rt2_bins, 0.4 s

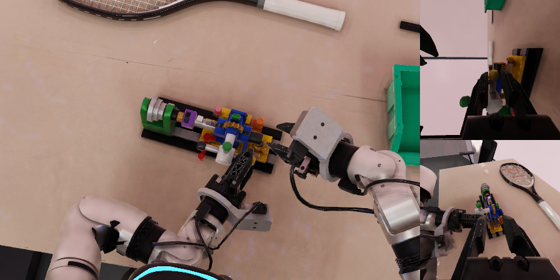R 317 -71 190, 29 80 -52, 95 -32 3, 27. L 301 -39 92, 91 -37 -20, -23 -4 -97, 20. Camera 81 -19 936, 27 6 -96, 22 -98 0

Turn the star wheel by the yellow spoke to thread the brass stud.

0 128 128 128 128 128 128 167 127 128 135 78 138 128 194
